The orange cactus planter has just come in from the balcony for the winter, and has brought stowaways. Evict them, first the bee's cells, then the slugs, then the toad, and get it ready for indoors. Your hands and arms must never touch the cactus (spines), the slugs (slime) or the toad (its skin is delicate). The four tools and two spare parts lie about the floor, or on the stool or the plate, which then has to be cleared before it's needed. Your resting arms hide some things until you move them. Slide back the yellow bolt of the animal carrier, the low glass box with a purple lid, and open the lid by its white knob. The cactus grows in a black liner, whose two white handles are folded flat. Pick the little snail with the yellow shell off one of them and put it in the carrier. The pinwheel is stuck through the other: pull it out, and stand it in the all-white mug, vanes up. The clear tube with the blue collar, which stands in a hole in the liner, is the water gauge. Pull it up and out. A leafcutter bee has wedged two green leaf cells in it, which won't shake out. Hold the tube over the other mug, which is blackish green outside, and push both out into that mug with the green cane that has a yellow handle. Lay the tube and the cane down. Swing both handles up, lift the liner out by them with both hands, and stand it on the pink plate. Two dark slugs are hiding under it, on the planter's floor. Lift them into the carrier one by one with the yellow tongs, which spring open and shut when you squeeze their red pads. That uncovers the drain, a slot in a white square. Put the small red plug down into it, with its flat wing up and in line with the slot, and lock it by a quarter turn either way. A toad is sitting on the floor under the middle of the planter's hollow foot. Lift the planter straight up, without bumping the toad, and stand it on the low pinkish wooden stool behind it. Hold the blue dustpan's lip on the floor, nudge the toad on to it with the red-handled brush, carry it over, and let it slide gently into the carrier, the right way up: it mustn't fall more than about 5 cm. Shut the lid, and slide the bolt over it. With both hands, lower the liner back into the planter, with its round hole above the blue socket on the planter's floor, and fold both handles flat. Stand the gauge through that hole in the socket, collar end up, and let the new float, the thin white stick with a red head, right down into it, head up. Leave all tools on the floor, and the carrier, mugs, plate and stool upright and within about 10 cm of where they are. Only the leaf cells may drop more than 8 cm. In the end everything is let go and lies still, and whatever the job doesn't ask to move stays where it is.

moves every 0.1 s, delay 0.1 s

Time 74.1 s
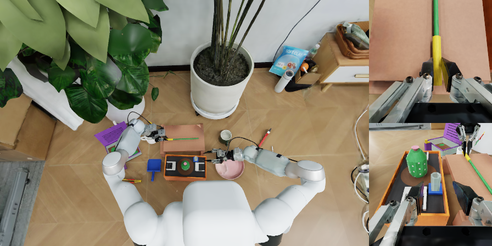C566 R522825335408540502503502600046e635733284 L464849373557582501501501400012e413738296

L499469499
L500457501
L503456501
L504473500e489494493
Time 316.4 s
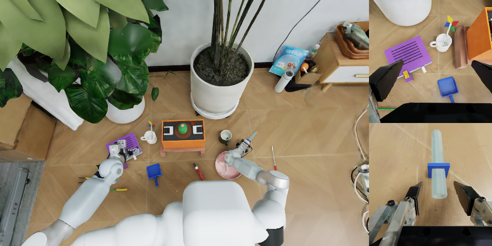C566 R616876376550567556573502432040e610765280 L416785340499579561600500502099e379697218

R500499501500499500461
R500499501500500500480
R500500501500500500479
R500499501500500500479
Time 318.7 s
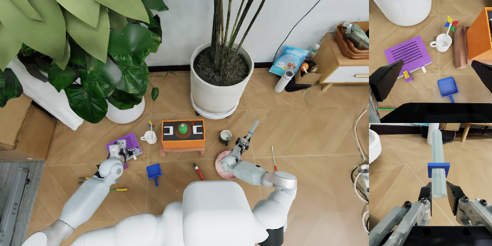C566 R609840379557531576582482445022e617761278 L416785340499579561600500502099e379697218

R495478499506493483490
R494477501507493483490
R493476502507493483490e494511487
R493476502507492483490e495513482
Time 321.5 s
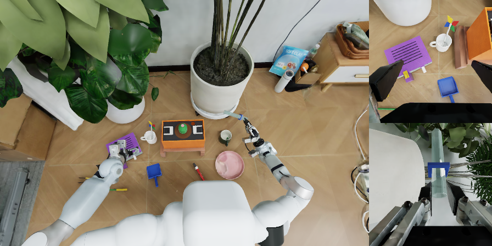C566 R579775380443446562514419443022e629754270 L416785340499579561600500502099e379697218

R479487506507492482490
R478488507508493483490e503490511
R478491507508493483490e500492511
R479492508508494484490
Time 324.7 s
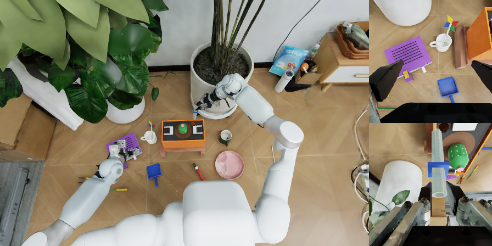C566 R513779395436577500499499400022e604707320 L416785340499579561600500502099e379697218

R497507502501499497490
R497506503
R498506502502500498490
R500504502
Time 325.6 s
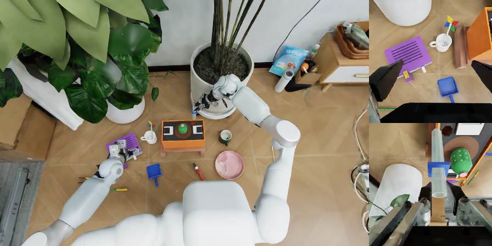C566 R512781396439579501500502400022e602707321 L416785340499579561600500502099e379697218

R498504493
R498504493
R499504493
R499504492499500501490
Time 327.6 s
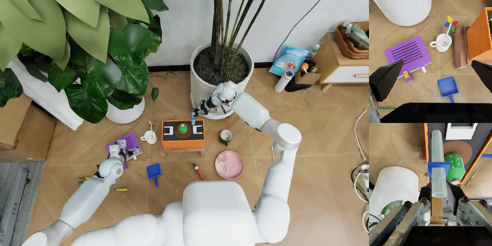C566 R510789389438579499500499400022e605711319 L416785340499579561600500502099e379697218

R500507501
R500507501
R500508501
R501508500
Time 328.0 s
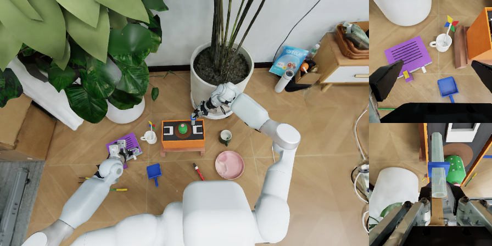C566 R510792390438579499500499400022e604712319 L416785340499579561600500502099e379697218

R501508500
R501507500
R500508501
R500508500
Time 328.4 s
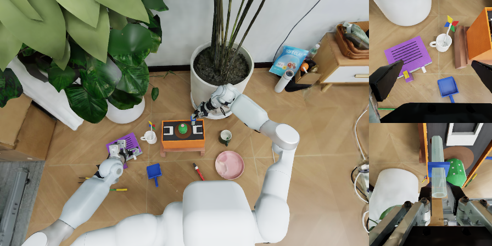C566 R510795389438579499500499400022e604713319 L416785340499579561600500502099e379697218

R500508500
R501508501
R500507501
R500507501
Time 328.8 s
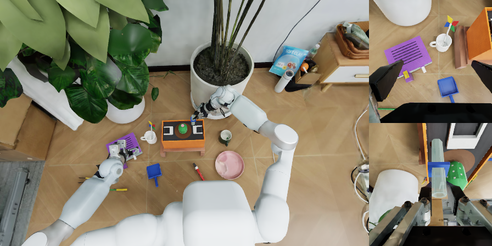C566 R510797389438579499500499400022e604714319 L416785340499579561600500502099e379697218

R500508500
R501508500
R501508500
R500507501
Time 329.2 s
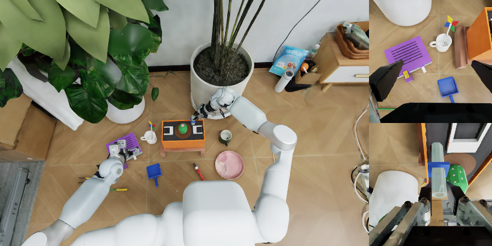C566 R510800389438579499500499400022e603716319 L416785340499579561600500502099e379697218

R500507501
R501508500
R501508500
R500508500
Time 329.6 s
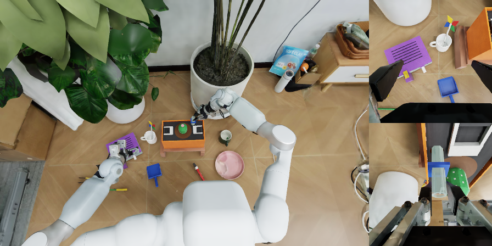C566 R510803389438579499500499400022e602717319 L416785340499579561600500502099e379697218

R500507501
R500508501
R501507501
R501507500
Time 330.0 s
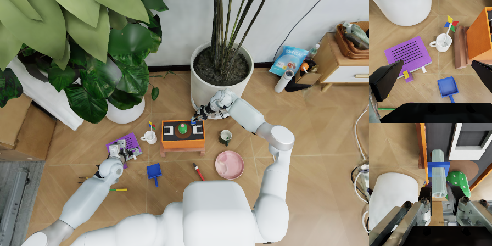C566 R510805389438579499500499400022e602718319 L416785340499579561600500502099e379697218

R500507500
R500507500
R500507500
R501507501
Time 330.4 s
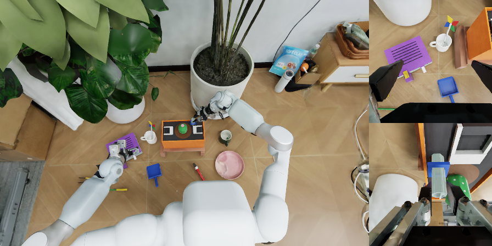C566 R510807389438579499500499400022e601719319 L416785340499579561600500502099e379697218

R501506501
R501507501
R500508501
R500507500
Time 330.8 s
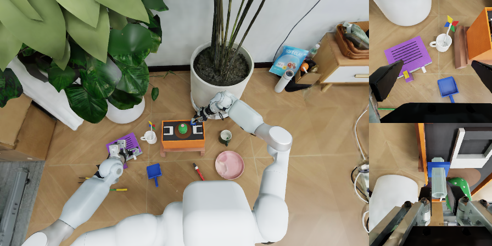C566 R510810389438579499500499400022e601720319 L416785340499579561600500502099e379697218

R500507500
R500507500
R501507500
R501504500
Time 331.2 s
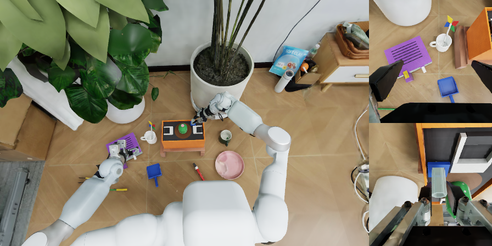C566 R510812389438579499500500400022e600721319 L416785340499579561600500502099e379697218

R501503500
R500500500
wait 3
R500501500500500500523
R500501500500500500523
R500500500500500500521
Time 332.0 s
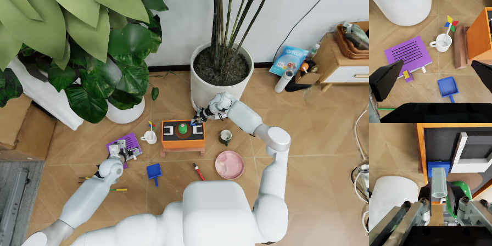C566 R510812389438579499500499400036e600721319 L416785340499579561600500502099e379697218

R500500500500500500508
hold
hold
hold
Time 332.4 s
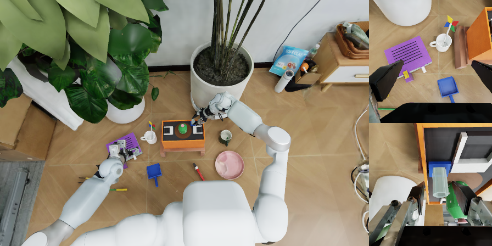C566 R510812389438579499500499400044e601720319 L416785340499579561600500502099e379697218

hold
R509483500
R518465501
R522448503
R519443502
R519462496499504507500
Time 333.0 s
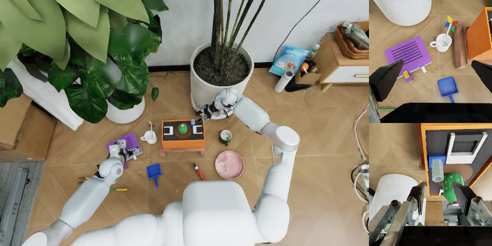C566 R518796389439579499500499400044e609715316 L416785340499579561600500502099e379697218

R522482491498509513500
R527505486496512515500
R524512483495511516500
R522514483495511516500
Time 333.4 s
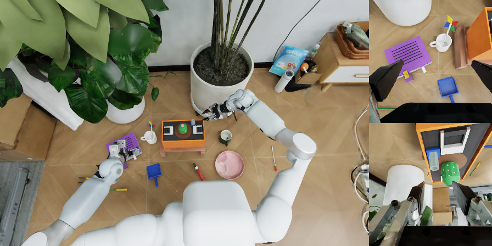C566 R526793385424565506486493401044e622718306 L416785340499579561600500502099e379697218

R523515485495512516500
R523514485495512516500
R524515484495512516500
R524515485495512515500
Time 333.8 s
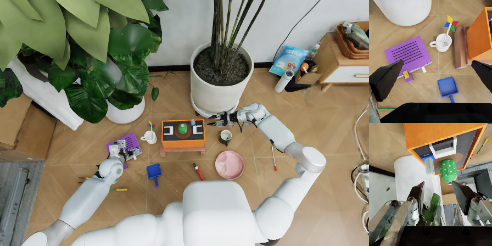C566 R534797380413546516473481406044e632726293 L416785340499579561600500502099e379697218

R524516485495511515500
R524515485495511516500
R526517485495512515500
R527518485494513514500
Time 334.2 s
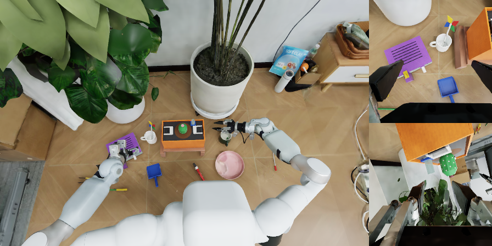C566 R542802374408527529463468413044e637732282 L416785340499579561600500502099e379697218

R525517485493513514500
R525517485492513513500
R526517485491513512500
R526516485490513511500
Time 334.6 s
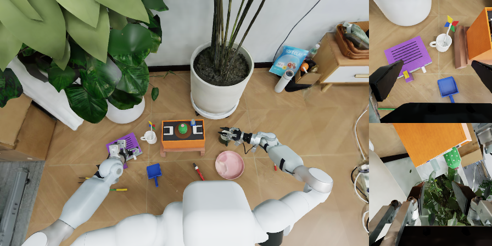C566 R551807370411513544456451425044e640736273 L416785340499579561600500502099e379697218

R525515485490513511500
R523514485490513512500
R523515484490513512500
R523515483491512512500
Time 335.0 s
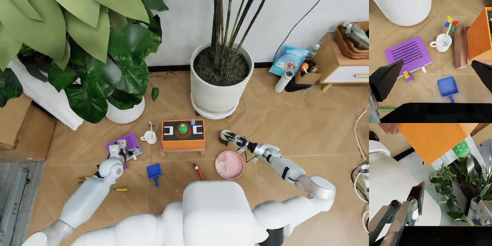C566 R560812365420506559453433443044e642738265 L416785340499579561600500502099e379697218

R523515484491512512500
R523515485490513512500
R524515485490513511500
R523514484490513511500
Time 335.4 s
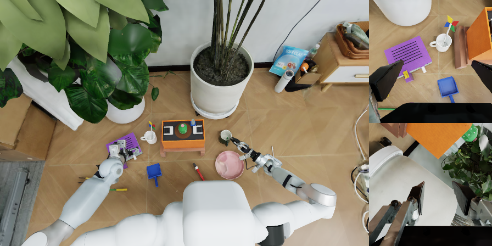C566 R570817360431503573456418462044e643741257 L416785340499579561600500502099e379697218

R523514484491513512500e500506478
R522514484490512512500e500506479
R522514485489512512500
R522512485489511512500
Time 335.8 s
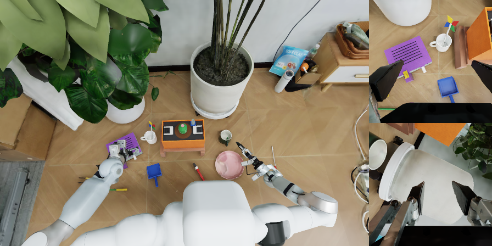C566 R579822355445504584466408482044e643742250 L416785340499579561600500502099e379697218

R523513485489511512500
R523513485489511512500
R522513485489511512500
R522513485489511512500
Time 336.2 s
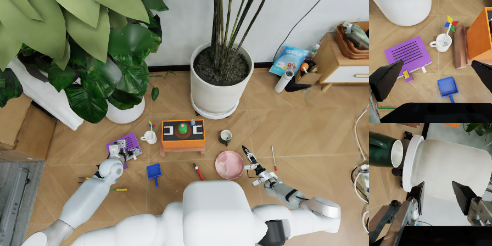C566 R589827350459510591482402502044e645740245 L416785340499579561600500502099e379697218

R522513485488511512500
R522513485488510512500
R522512486489510512500
R522513486489511511500
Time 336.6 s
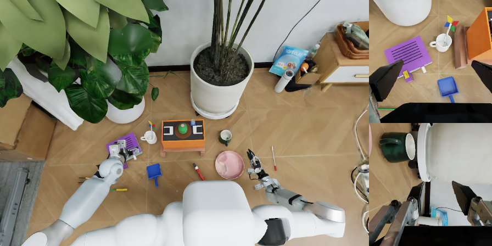C566 R598832345471519594501402520044e646737241 L416785340499579561600500502099e379697218

R522513485488511511500
R522513485488511512500
R522512486489510513500
R521512486490510513500
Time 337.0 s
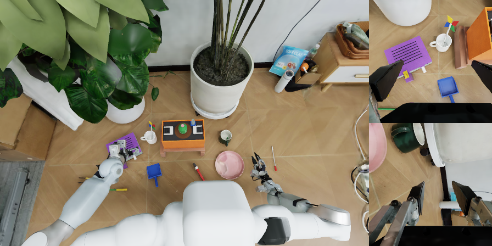C566 R608837340482532593522409535044e648734239 L416785340499579561600500502099e379697218

R523512486491511513500
R522512486491511514500
R522513486491510514500
R523512487492510514500e502494492
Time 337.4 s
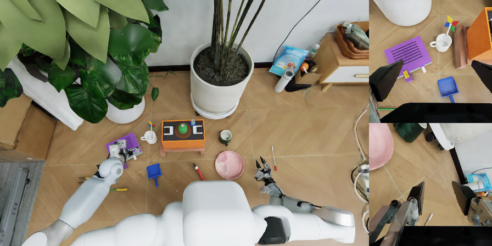C566 R617842335489541590546422542044e649731237 L416785340499579561600500502099e379697218

R524513487492510514500e502494492
R526513486491511514500
R526513487491511513500
R525512487492510513500
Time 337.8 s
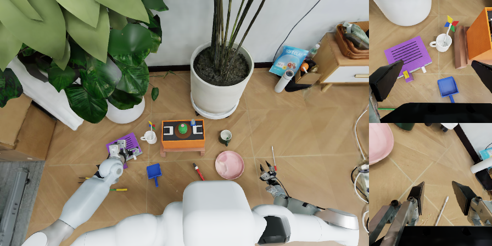C566 R627847331493551586568439542044e650728236 L416785340499579561600500502099e379697218

R524512487492510514500
R526513486493511514500
R526512487495511514500
R527513486496512513500
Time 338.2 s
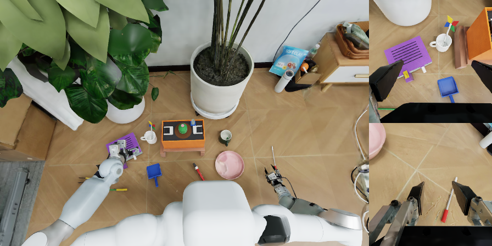C566 R637852326494558581585460535044e650727235 L416785340499579561600500502099e379697218

R527514486498513513500
R525514486500513514500e494513485
R526514485500514514500e492515482
R527512486500514512500
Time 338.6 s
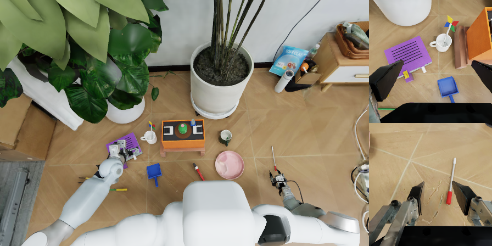C566 R647858321497559581596480518044e649730232 L416785340499579561600500502099e379697218

R522510489500511510500
R517509491501508508500
R511505495501504504500e494509487
R510504495500504503500e494508485
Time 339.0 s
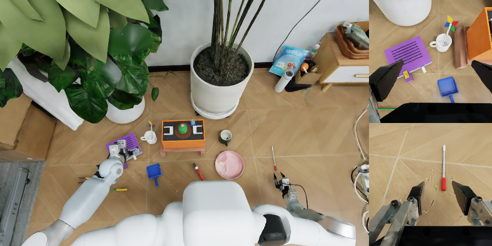C566 R653861318499558581599492507044e647734227 L416785340499579561600500502099e379697218

R511503496500506504500
R511504495500505504500
R508504496500504503500
R509503496500504503500e493507487
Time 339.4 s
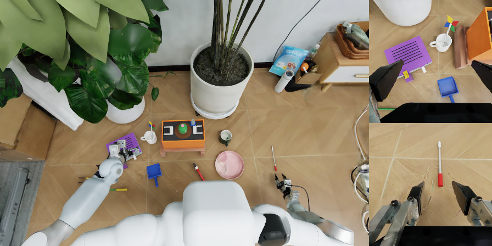C566 R657862316501558582600498500044e645736223 L416785340499579561600500502099e379697218

R507503496500503504500e492508484
R510503495500504503500
R509502497500503501500
R504501499
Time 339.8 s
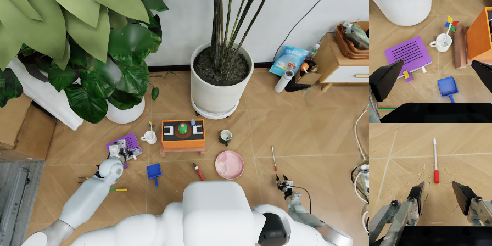C566 R659863315502558581600502497044e643739220 L416785340499579561600500502099e379697218

R502500499e498502495
Re498502495
hold
hold
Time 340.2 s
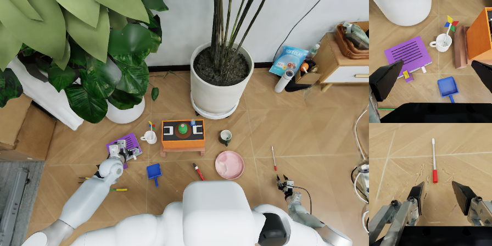C566 R660863315502558582600502496044e642739219 L416785340499579561600500502099e379697218

hold
hold
R500511510500500500495
R501522521500499500495
R502522524
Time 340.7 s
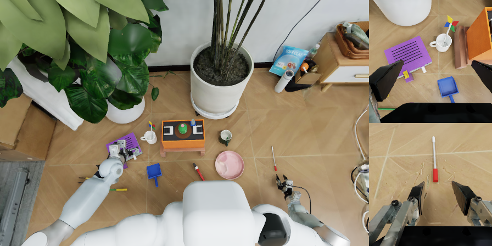C566 R659868318501558581600503497041e640744220 L416785340499579561600500502099e379697218

R506521525500499500500
R505524525e477536517
R505514518e482525510
R507507512
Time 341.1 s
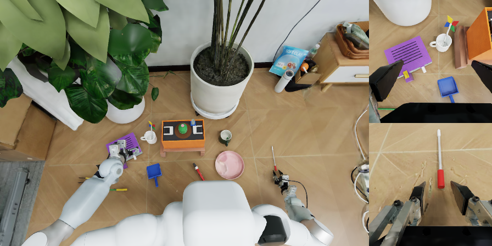C566 R659876327499558581600503499040e633755226 L416785340499579561600500502099e379697218

R506506511
R502504509
R501501504
R502501500500500499461
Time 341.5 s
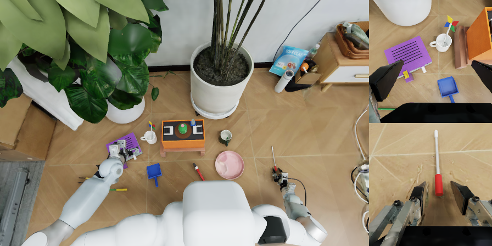C566 R660877329500558581600503498040e631758228 L416785340499579561600500502099e379697218

R501500500500500499461
R501500500500500500472
R500500501500500500490
R501500501500500500490
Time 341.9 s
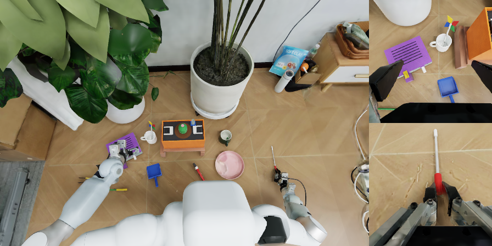C566 R660878329500558581600502499011e632757227 L416785340499579561600500502099e379697218

R501499501500500500490
R501483500
R501467500
R500457502
R496458502e519465480
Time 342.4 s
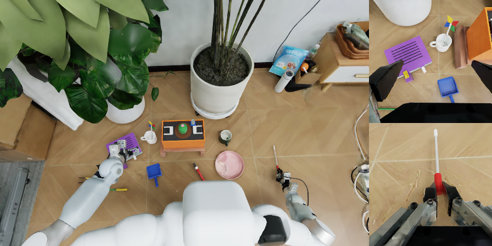C566 R661868329501559581600502498011e636750224 L416785340499579561600500502099e379697218

R495475501e509481486
R497490501
R499498501
hold
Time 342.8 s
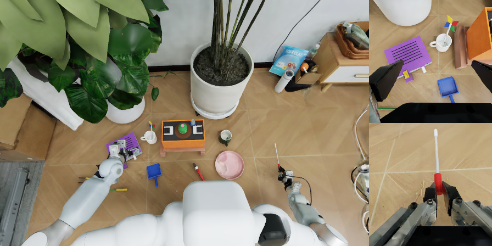C566 R660861329499559581600503499011e641742220 L416785340499579561600500502099e379697218

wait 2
R495482503502494494490
R489466505502488489490
R485458506502485488490
R482457506502485488490
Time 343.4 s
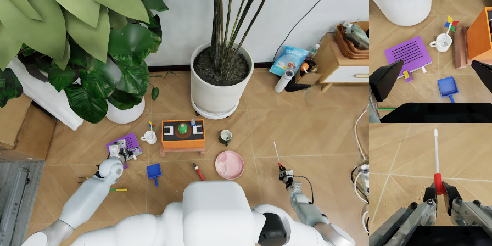C566 R657851331496557582599490512011e645734220 L416785340499579561600500502099e379697218

R482458505502485488490e515460502
R481458505502484488490e513460504
R484458505503485488490
R484457506502485487490
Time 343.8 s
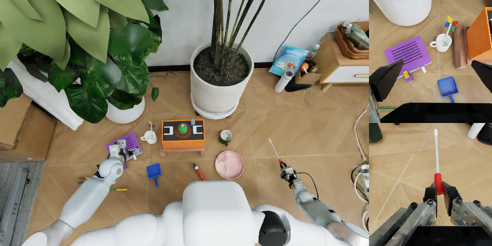C566 R650833333489555583590471531011e651716226 L416785340499579561600500502099e379697218

R483459504501485487490
R480461504501484488490e501468489
R476467500499483488490e490495439
R490455499501485485490e484502413
